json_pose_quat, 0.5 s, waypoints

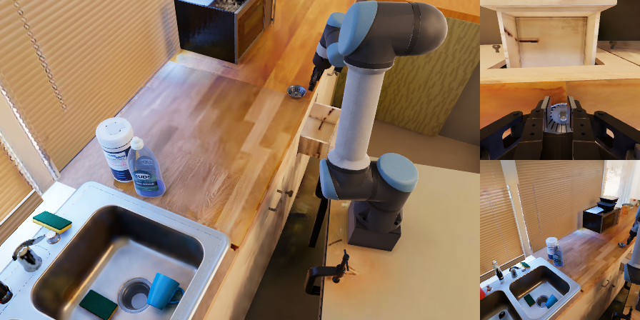R 251 -503 328, 17 -3 -98, 23 97 0, 21. Camera 303 741 1268, 13 -64 -75, -98 -19 0
{"arm": {"position": [0.251, -0.503, 0.328], "rotation": [0.087, 0.113, 0.990, -0.007], "gripper": 0.021}}

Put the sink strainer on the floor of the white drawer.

{"arm": {"position": [0.302, -0.507, 0.315], "rotation": [0.086, 0.112, 0.990, -0.007]}}
